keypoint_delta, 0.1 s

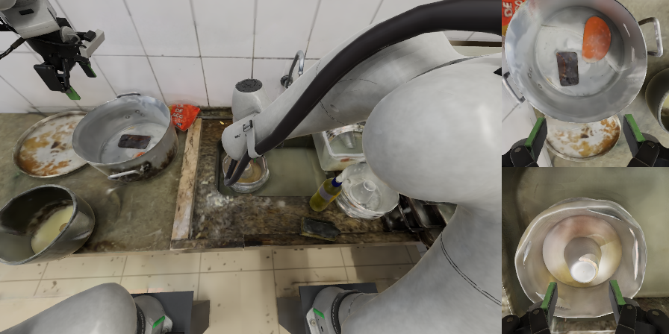R 11 677 440, 0 100 -1, 100 0 4, 64. L -440 393 479, -1 100 0, -5 0 -100, 90. Camera 864, 4 86 52, 100 -5 0

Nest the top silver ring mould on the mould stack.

R499508501505499500496499500 L500500500500500496500500505
